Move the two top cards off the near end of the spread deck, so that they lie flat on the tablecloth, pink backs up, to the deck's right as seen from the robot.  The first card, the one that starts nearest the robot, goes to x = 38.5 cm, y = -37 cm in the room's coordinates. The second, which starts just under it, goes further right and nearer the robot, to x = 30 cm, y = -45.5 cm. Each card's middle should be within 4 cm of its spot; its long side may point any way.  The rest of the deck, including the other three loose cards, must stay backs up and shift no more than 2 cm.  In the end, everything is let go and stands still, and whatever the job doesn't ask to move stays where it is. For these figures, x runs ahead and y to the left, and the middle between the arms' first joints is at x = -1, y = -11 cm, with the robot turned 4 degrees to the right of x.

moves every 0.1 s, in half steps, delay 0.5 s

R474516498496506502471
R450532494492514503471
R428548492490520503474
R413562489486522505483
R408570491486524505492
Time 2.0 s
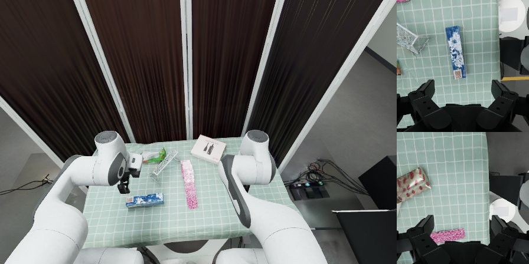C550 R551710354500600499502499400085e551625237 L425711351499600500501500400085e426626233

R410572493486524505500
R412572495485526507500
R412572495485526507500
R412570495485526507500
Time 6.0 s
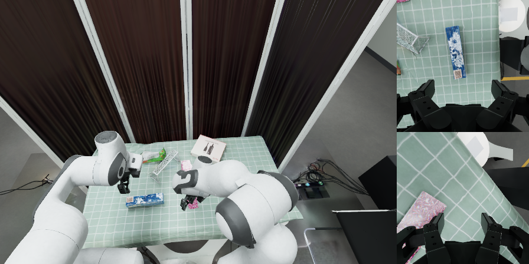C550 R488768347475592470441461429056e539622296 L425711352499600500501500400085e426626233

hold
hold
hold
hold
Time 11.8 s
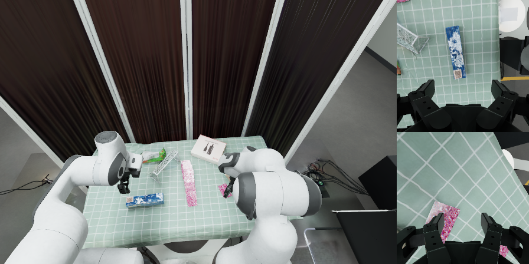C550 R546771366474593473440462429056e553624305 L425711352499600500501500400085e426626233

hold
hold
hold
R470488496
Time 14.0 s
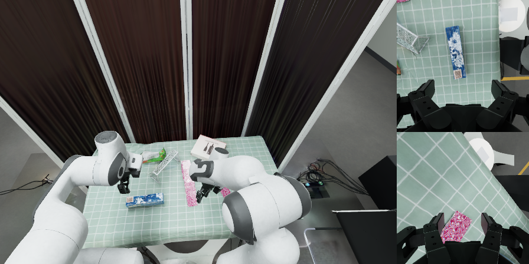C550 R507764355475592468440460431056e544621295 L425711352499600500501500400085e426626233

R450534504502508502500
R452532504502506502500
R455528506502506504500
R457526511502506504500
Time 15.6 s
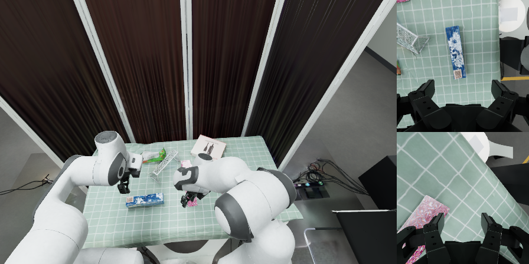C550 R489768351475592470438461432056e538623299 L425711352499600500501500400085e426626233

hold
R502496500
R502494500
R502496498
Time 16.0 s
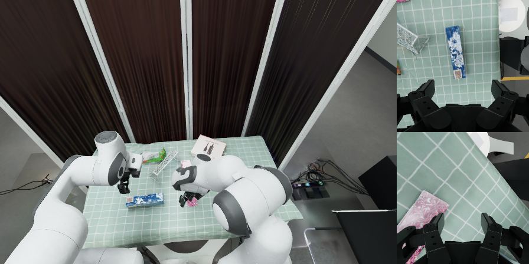C550 R486770352474592471437461433056e537624301 L425711352499600500501500400085e426626233

R502496498
R504496498
R504496498
R504496498
R504496498
R504496498
R504496498
R504496496
R504498496
R504500494
R504500496
R502500496
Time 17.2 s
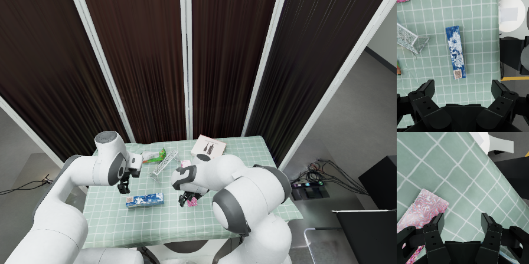C550 R486771353473592471437461433056e537624302 L425711352499600500501500400085e426626233

hold
hold
hold
R500522494
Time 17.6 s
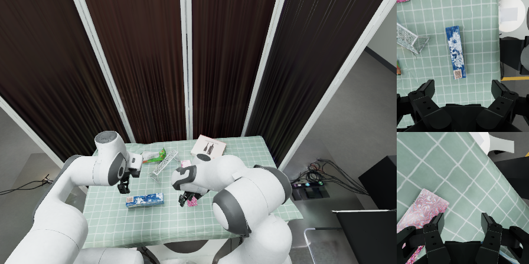C550 R486770353474592472437461433056e537624302 L425711352499600500501500400085e426626233

R499544486
R499558486
R495566490
R492562495
R490556501
R492542501
R494530502
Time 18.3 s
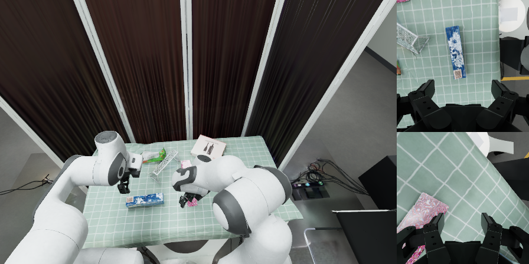C550 R487772351474592471437461433056e537624302 L425711352499600500501500400085e426626233

R502522498
R509518493
R525518484
R542518473
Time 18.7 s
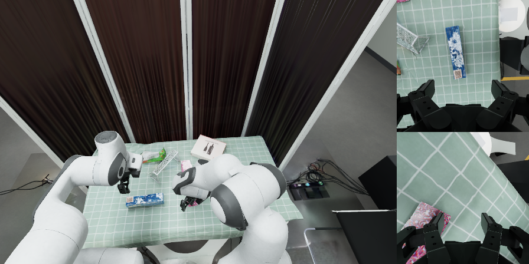C550 R488778349474592471436461433056e536626306 L425711352499600500501500400085e426626233

R555518466
R563516465
R565514467
R563510469
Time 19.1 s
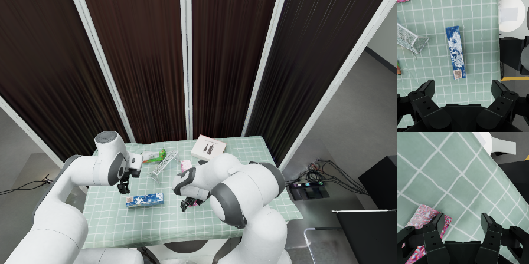C550 R488779349474592471437461433056e536627307 L425711352499600500501500400085e426626233

R563508471
R564506475
R566504477
R568504479
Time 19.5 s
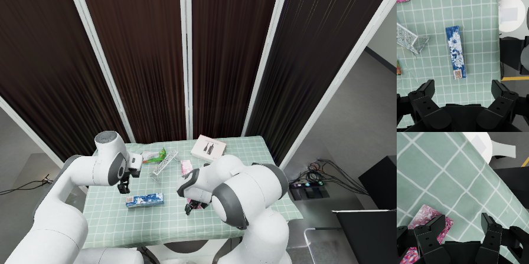C550 R495781344473592470437460434056e537626306 L425711352499600500501500400085e426626233

R568504481
R568504481
R568504481
R568504483
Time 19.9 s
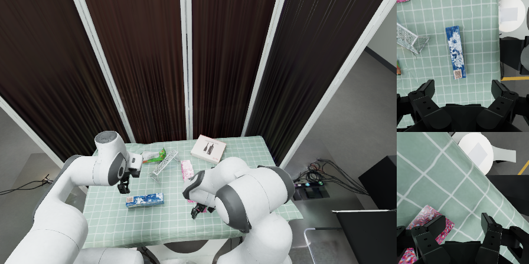C550 R503782340473592470437460434056e540624303 L425711352499600500501500400085e426626233

R568504483
R569504486
R569504486
R571504488
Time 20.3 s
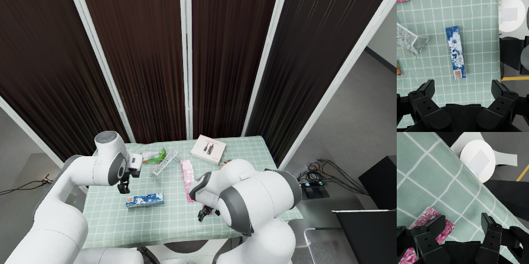C550 R513782337473592471437460433056e542623300 L425711352499600500501500400085e426626233

R573504488
R573504490
R573504492
R571504494
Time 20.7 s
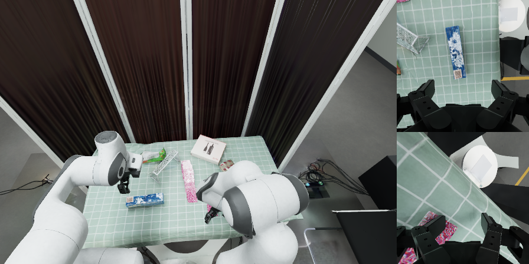C550 R521782335473592471436460434056e544622298 L425711352499600500501500400085e426626233

R571504496
R571504496
R570504498
R570504500
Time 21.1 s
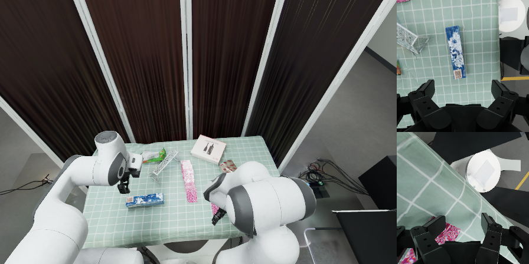C550 R531782333473592472436461434056e547622297 L425711352499600500501500400085e426626233

R568504504
R568504506498496502500
R567504511496496502500
R567506515496496502500
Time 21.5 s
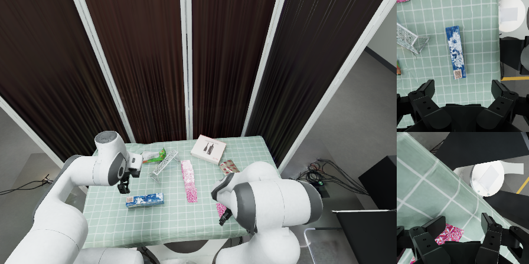C550 R541782333473593473436462434056e550621297 L425711352499600500501500400085e426626233

R569506520496496502500
R568508522496496502500
R570512524494496502500
R570514526494494502500
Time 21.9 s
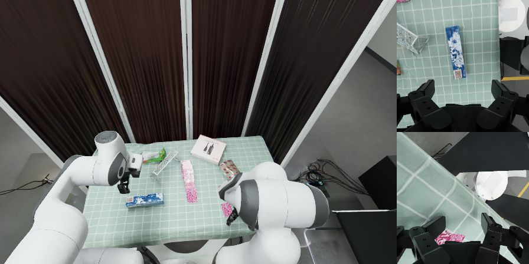C550 R550782333474593474436463433056e553621297 L425711352499600500501500400085e426626233

R570516526494494502500
R572518528494494502500
R566520525492496501500
R560520523492496501500
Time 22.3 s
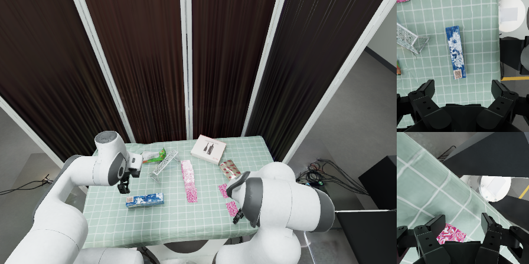C550 R559781336474593475435463433056e556622297 L425711352499600500501500400085e426626233

R545500516492496501500
R531480509492494501500
R522446504494494500500
R516416503494496500500
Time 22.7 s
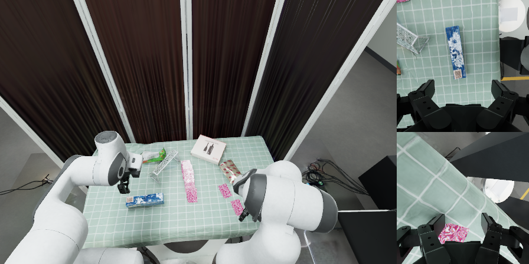C550 R567781339473593475436463433056e558622298 L425711352499600500501500400085e426626233

R514380501496498498529
R512354501498500498529
R512384499500500496527
R512424497500502496518
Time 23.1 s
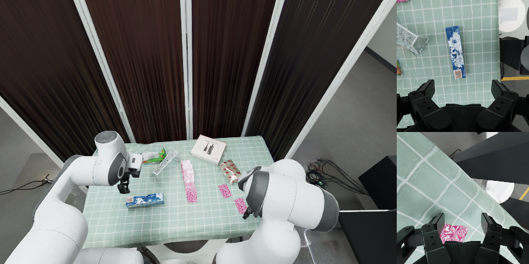C550 R571779341472592473437462433056e560623299 L425711352499600500501500400085e426626233

R513466493498502496509
R511494487494500498500
R511504485492500497500
R513504487492500497500
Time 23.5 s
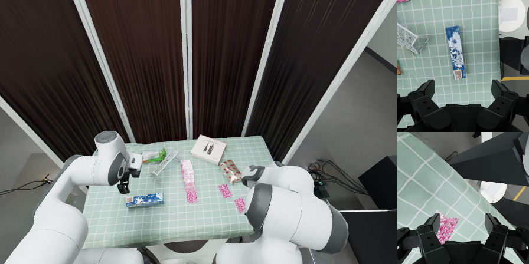C550 R572765342472592472438460432071e558619287 L425711352499600500501500400085e426626233

R513504493494500498500
R510502499
R506502502
R504502504
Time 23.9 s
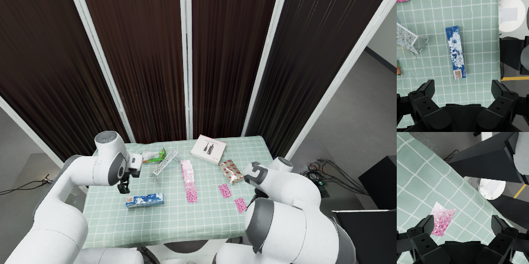C550 R572758343472592474438462432085e555618278 L425711352499600500501500400085e426626233

R504500506
R502500506
R502500506
hold
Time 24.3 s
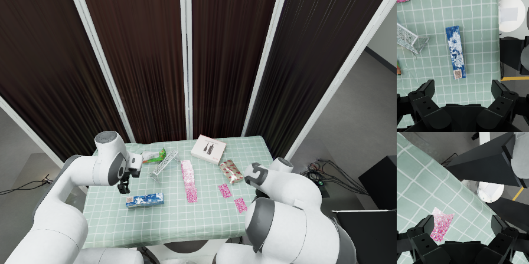C550 R573758341473592472437461432085e556618278 L425711352499600500501500400085e426626233

hold
hold
hold
hold
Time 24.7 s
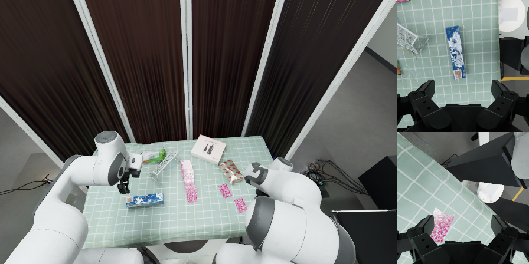C550 R573758341473592471437461433085e556618279 L425711352499600500501500400085e426626233

hold
hold
hold
hold
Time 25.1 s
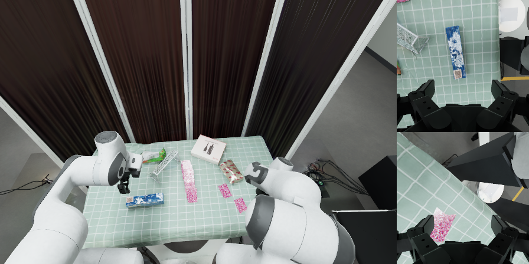C550 R574758342473592471437461433085e556618280 L425711352499600500501500400085e426626233

hold
hold
hold
hold
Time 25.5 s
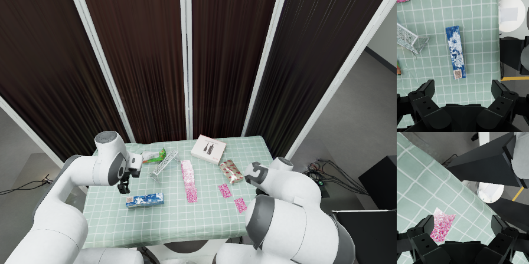C550 R574758342473592471437461433085e556618280 L425711352499600500501500400085e426626233

hold
hold
hold
hold
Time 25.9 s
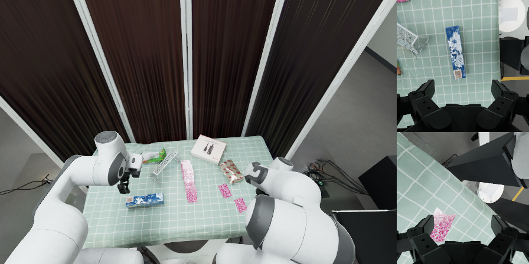C550 R574758342473592471437461433085e556618280 L425711352499600500501500400085e426626233

done
